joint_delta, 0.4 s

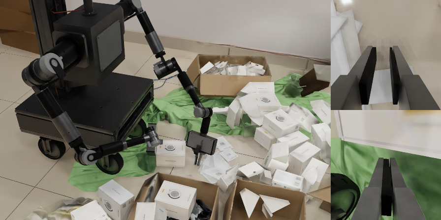R joints 124 -83 -152 -69 65 64 26, 276 53 70, -16 57 -81, 23 -77 -59, 0. L joints -123 -100 146 -38 -43 57 67, 528 51 18, -6 -34 -94, -98 21 -2, 11. Camera 874 -1413 1387, -28 78 -56, 94 34 0

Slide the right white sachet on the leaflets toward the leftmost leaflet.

L500499498504497499502501
